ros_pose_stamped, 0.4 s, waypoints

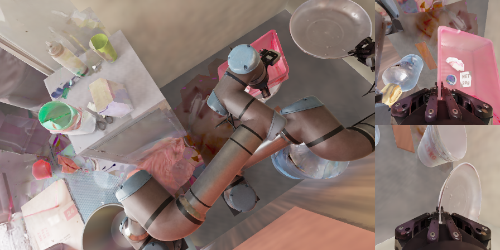R 264 -1048 434, 62 -9 -78, 78 -2 62, 6. L 321 -535 586, -7 -45 -89, 96 -27 6, 9. Camera 125 -167 1299, 31 -3 -95, -52 -84 -14
right_pose: {position: {x: 0.2638, y: -1.0478, z: 0.4339}, orientation: {x: 0.686, y: 0.649, z: 0.203, w: 0.260}}
right_gripper: {position: 0.0062}
left_pose: {position: {x: 0.3207, y: -0.5350, z: 0.5865}, orientation: {x: 0.778, y: 0.584, z: -0.165, w: 0.163}}
left_gripper: {position: 0.0090}

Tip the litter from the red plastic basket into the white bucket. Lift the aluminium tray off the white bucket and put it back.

right_gripper: {position: 0.0001}
left_pose: {position: {x: 0.3410, y: -0.6404, z: 0.5696}, orientation: {x: 0.771, y: 0.478, z: -0.329, w: 0.262}}
left_gripper: {position: 0.0003}
